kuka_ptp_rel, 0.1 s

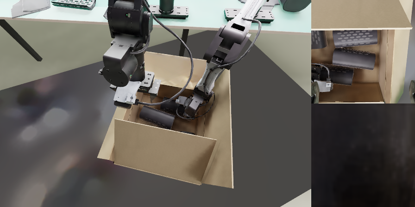R joints 151 192 98 6 6 77, -284 -4 -420, 1 11 -99, 96 -26 -2, 90. L joints 171 126 80 -34 -1 -3, -429 244 -31, -19 2 -98, 11 99 0, 98. Camera -664 152 378, 46 6 -88, 10 -99 -1

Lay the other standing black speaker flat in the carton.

R: PTP_REL {A1 -0.03, A2 -0.12, A3 0.17, A4 -0.46, A5 0.24, A6 0.15}
R: GRIP(87.1)
L: GRIP(98.2)
